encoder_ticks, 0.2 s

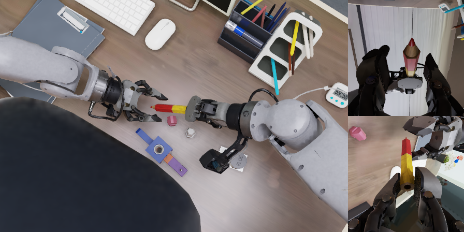R joints 24 -53 -41 -102 -111 2 -38, 336 -1 233, -21 75 -63, -18 60 78, 19. L joints 11 -25 28 -116 -141 7 -14, 310 70 178, 25 -88 -41, 96 28 0, 45. Camera 194 -44 967, 15 9 -98, 54 -84 0
2322,1444,1582,891,781,2068,1620,19,2178,1764,2365,729,449,2132,1892,45

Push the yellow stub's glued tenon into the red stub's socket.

2324,1448,1582,891,781,2068,1618,0,2168,1831,2380,719,485,2168,1870,46
